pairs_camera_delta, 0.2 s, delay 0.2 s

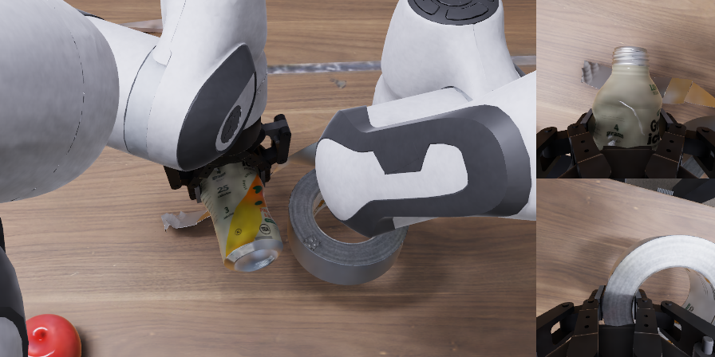R 139 36 869, -1 53 85, -97 20 -13, 27. L -45 5 877, 0 53 85, 96 -23 14, 64. Camera 886, 0 -53 -85

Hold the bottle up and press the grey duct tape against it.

R: position x=-10 y=+2 z=-1 rotation rx=+0.0 ry=+0.0 rz=+0.1 grip=-27 | L: position x=+0 y=+0 z=+0 grip=-40
